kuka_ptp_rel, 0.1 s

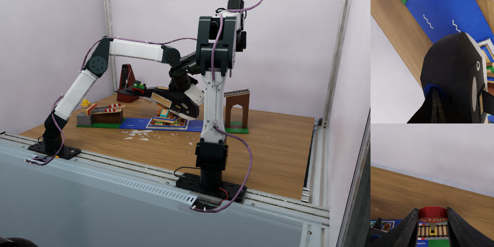R joints 9 90 94 -33 -7 -5, 463 -212 334, 83 25 -49, 30 -95 2, 31. L joints -53 130 120 -56 -34 65, 392 -61 133, 64 6 -76, -72 37 -58, 0. Camera -722 -550 503, 85 38 -37, 41 -91 0

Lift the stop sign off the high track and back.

R: GRIP(18.5)
L: PTP_REL {A1 0.13, A2 0.18, A3 0.28, A4 0.13, A5 0.05, A6 0.22}
